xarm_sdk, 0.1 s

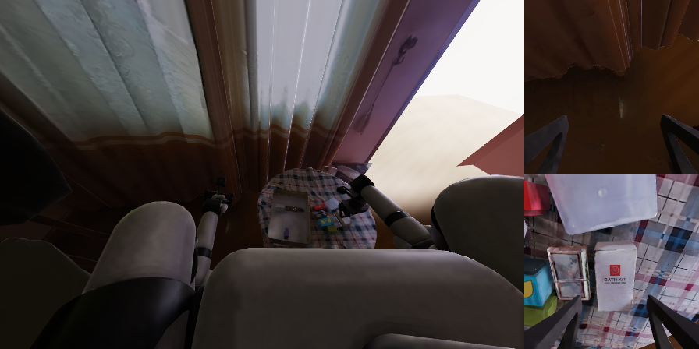R 438 -368 56, -1 0 -100, 28 -96 0, 62. L 529 283 78, 71 14 -69, -3 -97 -22, 89. Base. Camera 65 61 722, 70 0 -72, 0 -100 0
right.set_servo_cartesian([437.9, -367.6, 56.1, -179.8, 0.5, 16.3])
right.set_gripper_position(581)
left.set_servo_cartesian([528.7, 283.1, 78.0, -162.1, -43.6, -14.1])
left.set_gripper_position(842)
base.move(0.0, 0.0, 0.0)

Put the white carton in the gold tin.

right.set_servo_cartesian([438.4, -366.7, 51.3, -179.8, 0.4, 16.5])
right.set_gripper_position(588)
left.set_servo_cartesian([528.7, 283.2, 78.1, -162.1, -43.7, -14.1])
left.set_gripper_position(848)
